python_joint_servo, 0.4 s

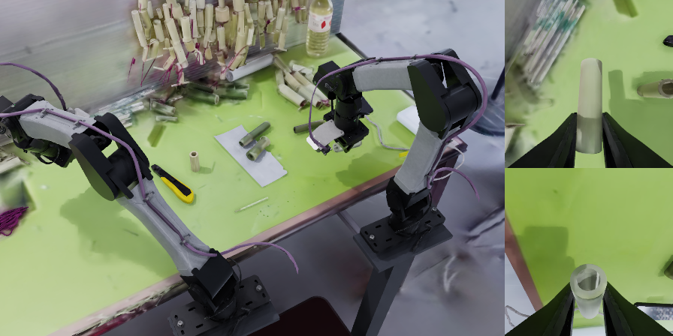R joints 7 86 50 -51 8 -89, 250 -224 70, 8 -13 -99, 99 9 7, 25. L joints 29 135 122 -65 32 86, 485 399 116, 42 -38 -83, -83 -53 -17, 23. Camera -454 382 1014, 59 -29 -75, -44 -90 0
right.servo_j([0.120, 1.495, 0.878, -0.889, 0.138, -1.547])
right.gripper.move(0.025)
left.servo_j([0.509, 2.363, 2.132, -1.128, 0.563, 1.500])
left.gripper.move(0.023)

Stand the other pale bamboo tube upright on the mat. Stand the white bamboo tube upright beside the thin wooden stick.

right.servo_j([0.317, 1.533, 0.910, -0.712, -0.435, -1.165])
right.gripper.move(0.014)
left.servo_j([0.363, 2.076, 1.958, -1.316, -0.103, 1.490])
left.gripper.move(0.013)
